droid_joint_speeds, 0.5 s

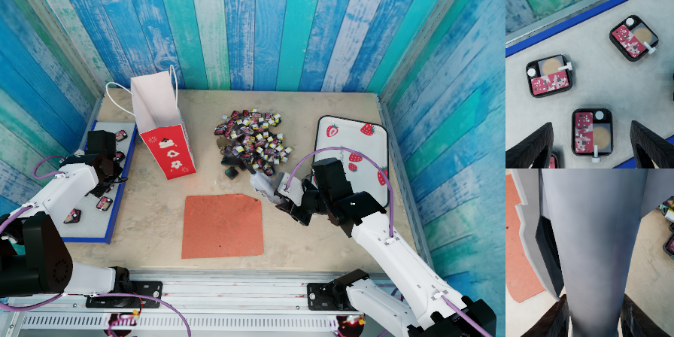R joints 23 62 44 -37 -27 -36, 226 -127 148, 29 62 -73, 92 -39 4, 32. L joints 6 87 54 -38 -30 -53, 310 421 86, 24 52 -82, 90 -43 -1, 55. Camera -45 -38 839, 47 -1 -88, 1 -100 2

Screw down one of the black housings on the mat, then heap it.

[0.04, -0.26, -0.50, 0.84, -0.07, 0.70, 1.00, 0.00, 0.04, -0.01, 0.04, 0.00, 0.00, 0.41]
